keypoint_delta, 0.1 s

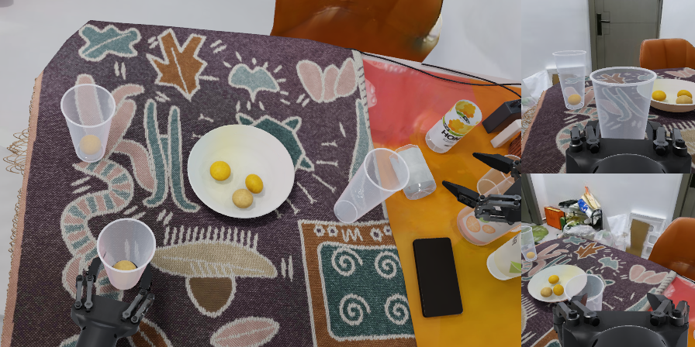R 487 634 399, -58 50 64, 74 -1 67, 88. L -1 795 268, 18 25 95, 98 0 -19, 64. Camera 865, 22 85 47, 97 -25 0

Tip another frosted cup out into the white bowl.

R500500500497501496503500503 L500500500495500501506500499
